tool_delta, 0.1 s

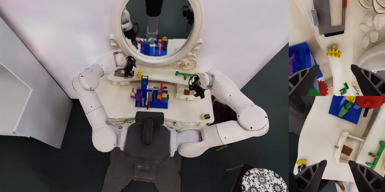R 351 1009 568, -9 98 20, -23 -21 95, 46. L -67 1051 772, 44 85 29, 18 -40 90, 64. Camera 1242, 1 88 47, 100 -1 0

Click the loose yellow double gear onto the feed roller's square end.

R500500500500500500501 L502500510499501506501
